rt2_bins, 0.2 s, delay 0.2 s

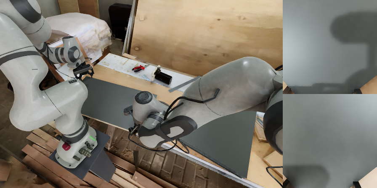R 182 148 6, 5 7 -100, 82 -57 1, 76. L 392 736 6, -5 -8 -100, -82 57 -1, 76. Camera -123 -5 744, 59 28 -76, 43 -90 0

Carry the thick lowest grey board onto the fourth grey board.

0 128 129 133 128 128 127 151 129 128 133 129 127 127 150
